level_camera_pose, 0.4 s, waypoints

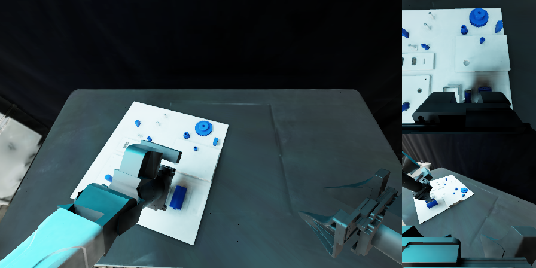R 218 369 54, -48 53 70, 83 0 56, 73. L -122 500 99, 14 89 43, 94 1 -33, 11. Camera 530, -2 86 51, 100 3 0
R554592263452553570583500556073 L470625275514589543594501467011

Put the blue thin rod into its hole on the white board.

L469624275514589544594502467029
